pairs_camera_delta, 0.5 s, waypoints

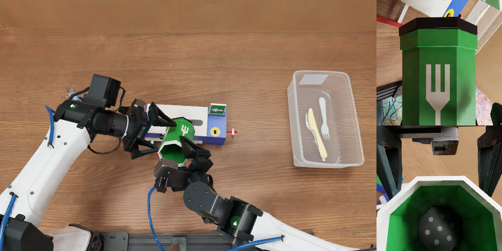R -30 61 673, -45 -69 57, 51 -72 -47, 72. L -65 29 688, 83 24 51, 51 -71 -49, 93. Camera 861, -1 -35 -94

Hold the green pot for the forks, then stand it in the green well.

R: position x=+0 y=+0 z=+0 rotation rx=+0.0 ry=+0.0 rz=-0.1 grip=-41 | L: position x=+27 y=+9 z=+14 rotation rx=-1.7 ry=+0.1 rz=-0.5 grip=-1
